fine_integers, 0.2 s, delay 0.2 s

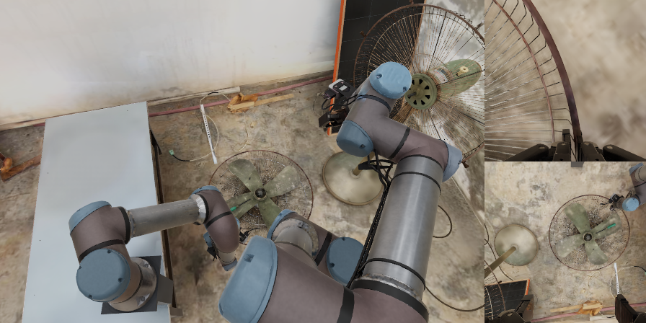R 390 -355 632, 32 -1 -95, 0 100 -1, 88. L 310 -7 -362, 1 -1 -100, -78 63 -1, 8. Camera -112 -28 1339, 49 -3 -87, -5 -100 0
38977,-35528,63234,-46,28176,-145,8758,31006,-656,-36170,-13519,28318,-138,770

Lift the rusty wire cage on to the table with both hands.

39205,-35255,59741,-51,28522,-164,8760,30062,2938,-36216,-12577,28711,-40,36
